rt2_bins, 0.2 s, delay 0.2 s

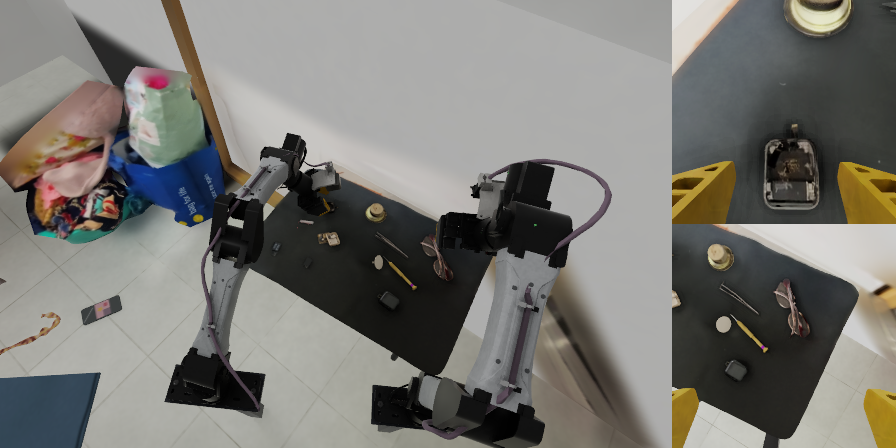R 275 -275 323, 48 0 -88, -1 -100 -1, 94. L 529 36 42, 10 -63 -77, -99 -15 0, 57. Camera -100 -32 930, 53 3 -85, 9 -100 2

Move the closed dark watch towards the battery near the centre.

0 128 128 128 128 128 128 0 128 127 124 128 128 128 100
